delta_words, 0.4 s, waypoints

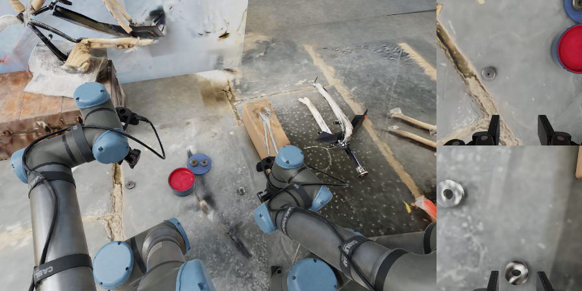R 218 943 388, 0 100 0, 92 0 40, 41. L -294 740 428, 0 100 0, 96 0 -29, 42. Camera 987, 1 83 56, 100 -1 0

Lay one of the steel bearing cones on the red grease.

R right 1 down 30 near 1 tipaway 0 L right 0 tipaway 0 close 1
